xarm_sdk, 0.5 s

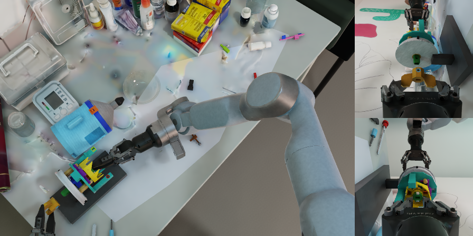R 493 34 120, 12 99 0, 2 0 100, 21. L 470 198 117, 79 -61 -3, -5 -1 -100, 78. Camera 126 24 1280, 28 -21 -94, -59 -81 0
right.set_servo_cartesian([492.8, 34.3, 120.1, 90.3, -1.4, 172.9])
right.set_gripper_position(179)
left.set_servo_cartesian([469.9, 198.0, 116.6, -91.8, -2.2, -127.6])
left.set_gripper_position(647)

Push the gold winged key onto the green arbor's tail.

right.set_servo_cartesian([492.9, 34.2, 120.1, 90.2, -1.4, 172.9])
right.set_gripper_position(114)
left.set_servo_cartesian([473.2, 182.2, 118.5, -91.6, -2.1, -127.9])
left.set_gripper_position(310)
